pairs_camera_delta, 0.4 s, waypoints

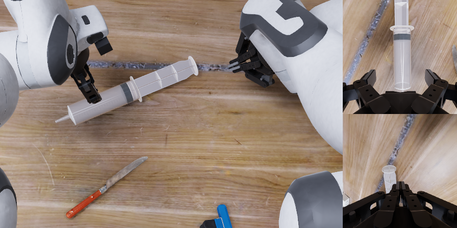R 138 -102 1084, -50 16 85, 37 93 4, 1. L -174 -67 1091, 16 40 90, 42 80 -43, 85. Camera 1047, 0 -47 -88

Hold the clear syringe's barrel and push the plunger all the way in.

R: position x=-12 y=-21 z=+48 rotation rx=-0.6 ry=-0.3 rz=-0.5 grip=-1 | L: position x=+13 y=+15 z=+27 rotation rx=+0.1 ry=+0.2 rz=-0.3 grip=-1
